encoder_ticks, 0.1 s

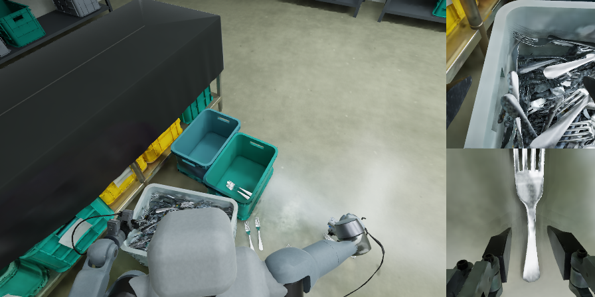R joints -20 30 -84 34 48 -6 -34, 236 -724 21, -8 -17 -98, 68 -73 7, 37. L joints 105 -45 -56 -125 -44 36 7, 413 337 361, 77 -20 -61, -26 -97 -1, 101. Camera -107 -56 1471, 62 -4 -79, -10 -99 -3
1825,2394,1092,2434,2595,1975,1659,37,3247,1534,1410,621,1544,2456,2125,101

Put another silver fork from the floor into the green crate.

1818,2402,1093,2421,2599,1976,1662,0,3247,1534,1410,621,1544,2456,2125,101
